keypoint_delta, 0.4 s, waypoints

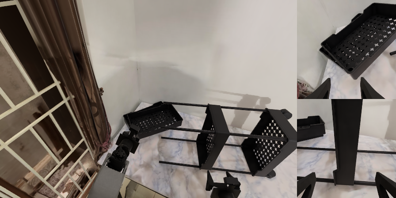R 303 690 296, 8 17 98, 100 0 -8, 80. L -95 641 478, 18 41 89, 89 32 -33, 41. Base. Head 0 40. Camera 846, -1 64 77, 100 2 0

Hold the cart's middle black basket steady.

R500500500505500500496500500 L501500500502502499493499501 B514513487
